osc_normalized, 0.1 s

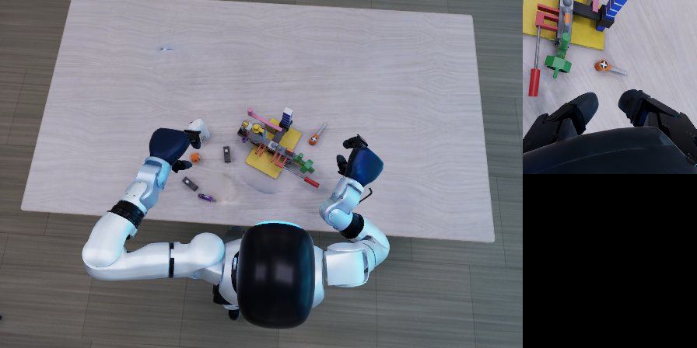R 289 -189 189, 54 27 -80, 82 -39 42, 20, tips -16 76 127, -15 103 125, -51 51 54. L 260 213 218, 6 -26 -96, 92 -36 15, 35, tips 4 60 127, 4 104 133, 43 43 56. Camera 31 27 996, 23 1 -97, 3 -100 0

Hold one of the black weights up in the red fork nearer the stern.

[-0.049, -0.077, -0.045, -0.011, 0.009, 0.006, 0.44, 0.000, 0.000, 0.000, 0.000, 0.000, 0.000, 0.000, 0.000, 0.000, -0.019, 0.007, -0.023, 0.079, -0.038, -0.009, 0.15, 0.000, 0.000, 0.000, 0.000, 0.000, 0.000, 0.000, 0.000, 0.000]
